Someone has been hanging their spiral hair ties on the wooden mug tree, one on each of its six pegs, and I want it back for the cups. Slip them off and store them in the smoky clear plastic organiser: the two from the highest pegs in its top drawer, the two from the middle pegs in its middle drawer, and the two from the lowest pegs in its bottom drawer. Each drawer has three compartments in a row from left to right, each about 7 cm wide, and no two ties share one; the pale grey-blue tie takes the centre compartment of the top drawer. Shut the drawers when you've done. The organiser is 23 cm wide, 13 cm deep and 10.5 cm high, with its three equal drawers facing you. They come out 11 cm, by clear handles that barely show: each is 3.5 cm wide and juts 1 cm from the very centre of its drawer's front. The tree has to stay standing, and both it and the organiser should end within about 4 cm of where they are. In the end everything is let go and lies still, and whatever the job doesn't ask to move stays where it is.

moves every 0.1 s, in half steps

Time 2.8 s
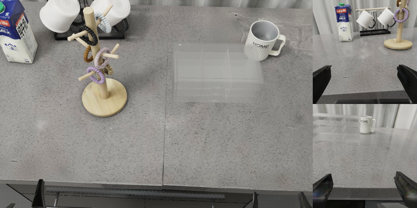C559 R569682299509519598599492492099 L420678307504510599600506496098

R500480506488500501500 L501482510488502501500
R503462512476500501500 L503462518476504501500
R505440552464500502500 L505442560466502500500
R507416592462500502500 L509430596462502500500
R488420611464496504500 L529422597464510498493
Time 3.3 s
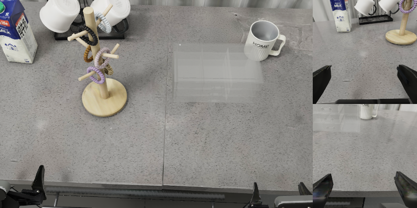C559 R569679306509543590600492494099 L420673316503533594600507494097

R470426616468490508500 L546408582470518496493
R450434619473488512489 L556414563478522493470
R441440621470490510489 L557424553480522493473
R435444624474496507483 L555436545486518493460
R431446624478500505488 L550440539490514495473
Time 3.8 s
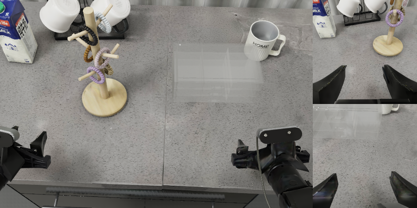C559 R558671329499565576600499503081 L430659329515548586598504481048

R434450616482504503482 L544446532492512494480
R438448608486506501488 L537450526494510494492
R449450593490506499484 L525462513498506494500
R458454580494508496489 L516470503500504494500
R476456565498508494494 L510476497502502494500
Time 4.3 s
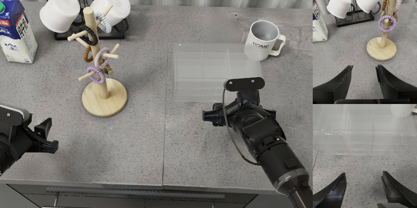C559 R544670350499575566600500500057 L435656334519554582597503476034

R487456557500510494500 L510476495504502494500
R500454536504508496500 L508476496504500494500
R507452516508506496500 L508476496504500494500
R512448503510504497500 L508476496504500494500
R514446499510502497500 L506476496506502496500
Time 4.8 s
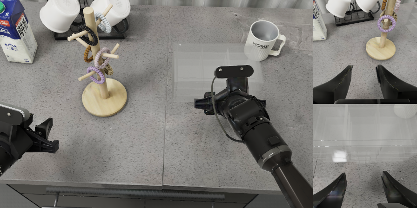C559 R541671356502578563600499497057 L435656334519554582597502476034

R514444499510502497500 L506476496506502496500
R514446499510502497500 L506476496506502496500
R514446499510502497500 L506476496504500496500
R514448497510502497500 L506476496504500494500
R514446497510502497500 L504476496504500494500
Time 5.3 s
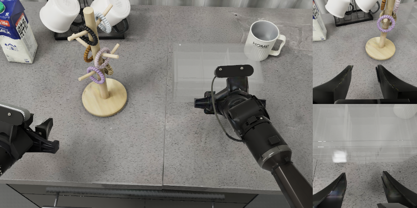C559 R541671356502578563600499497057 L435656334520554582597502475034

R514446497510502497500 L504476496506500496500
R514446497510502497500 L506476496506500496500
R514446499512502497500 L506476496506500496500
R514446499512502497500 L504476496506500496500
R512452497510502497500 L506476496506500496500
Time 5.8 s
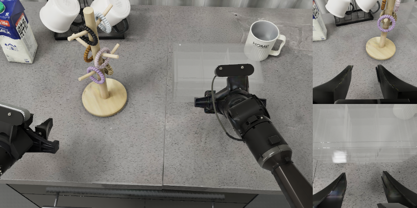C559 R541670356503578563600499497057 L435656334519554582597502475034

R512454497510502497500 L506476496506500494500
R512454497510502497500 L504476496506500494500
R512454497510500497500 L504476496506500496500
R512456497510500497500 L506476496506500496500
R510456497510500497500 L506476496506500496500
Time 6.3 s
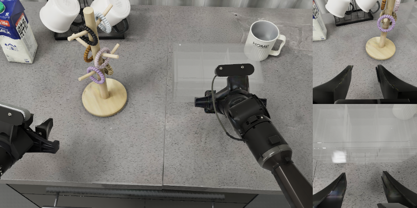C559 R542670356503578563600499497057 L435656334519554582597502476034

R510456497510502497500 L504474496506500494500
R512456497510502497500 L504474498506500494500
R512456497510502497500 L506476496506502496500
R510456497510500497500 L506474496506502496500
R510456497510500497500 L504476496506500496500
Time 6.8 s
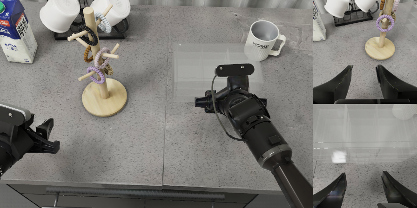C559 R542670356503578563600499497057 L435656334520554582597502475034

R500500500500500500500 L500500500500500500500
hold
R502494500
R502482500 L500490498
R502472502508500500500 L502486498
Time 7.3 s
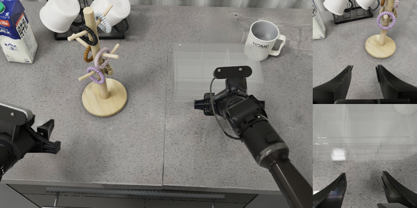C559 R542673356503580560600498497057 L435658334520556581597503475034

R502472502508500500500 L502486498
R502472502508500502500 L502486496
R503474522510500501500 L502486498
R504476544514500501500 L502484498
R503480556516500503500 L502484498
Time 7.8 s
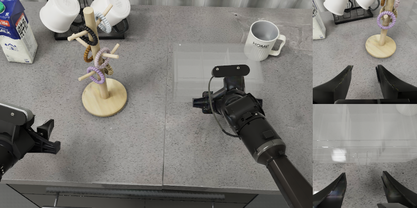C559 R541675359503579561600499497057 L435658334519556581597503475034

R505476560518500503500 L502484498
R507468548516500501500 L502484498
R508460538514500501500 L502486498
R507454524512500499493 L502484498
R509452514512500499493 L502484498
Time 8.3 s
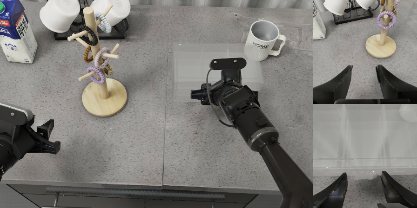C559 R541678366502578563600499497052 L435658334519556581597503475034

R508452508512500501474 L502486498
R508454508510500501477 L502486498
R508452508512500501488 L502486498
R508454506510502499493 L502484498
R508454492512500499493 L502484498
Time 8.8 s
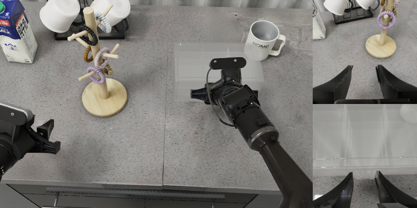C559 R540678366502578563600500498035 L435658334519556581597503475034

R507452476512500499493 L502484498
R505458450510500499490 L502484498
R504462432510500497490 L502484498
R506466418508500498490 L502486498
R507470409508500498490 L502486498
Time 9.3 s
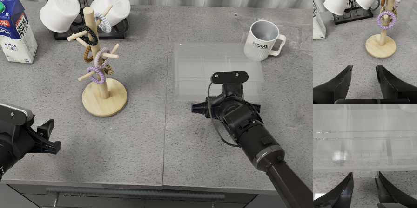C559 R540678355502578563600500498035 L435658334519556581597503475034

R509472413506502496490 L502486498
R510476417506502496490 L502486498
R511476439506502496490 L502486498
R512476455506502494490 L502486498
R513474475506502494514 L502486498
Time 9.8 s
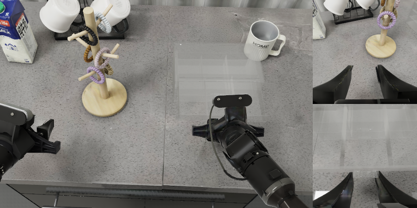C559 R540678341502578563600500497037 L435658334519556581597503475034

R511474487506500496500 L502486498
R514474495506500496511 L502488498
R512476497506500496500 L502490500
R511470487506502496500 L500494500
R513462475504502496500 L500494500
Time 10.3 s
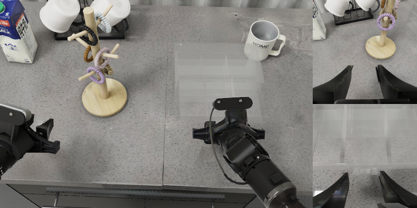C559 R540677339502578563600499498049 L435657334519555581597503475034

R493424478512488503500 L502494500
R475392487523472511500 L502494500
R444368507531458518500 L502494500
R427356526537452522500 L500494500
R412354539541452524500 L502494500
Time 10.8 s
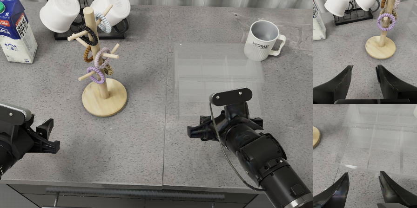C559 R531661339480570569598509520049 L435657334520555581597502475034

R406352545543452524500 L502494500
R402356547543454524495 L502494500
R400356547545454524495 L502494500
R398354544547456525494 L500494500
R398352540550456527500 L500494500
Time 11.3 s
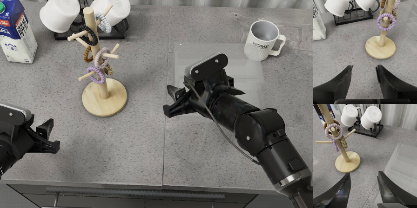C559 R509640348447548570583513554043 L435657334520555581597502475034

R402356531548460529495 L502494500
R405360523546460530500 L502494500
R415374515542464528500 L502494500
R420386504537466526500 L500494500
R430406494533468524500 L500494500
